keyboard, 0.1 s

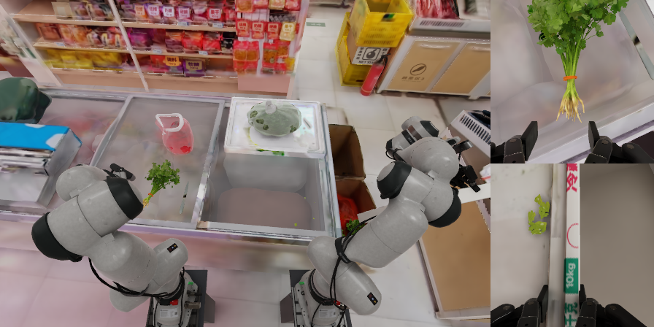R 876 878 454, 52 21 -83, -7 -96 -29, 37. L -551 1087 536, 13 97 23, 87 0 -50, 61. Camera 1255, 0 83 55, 100 1 0

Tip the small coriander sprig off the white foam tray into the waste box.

R> d3 f4 s14 i2 e1 j1 x37
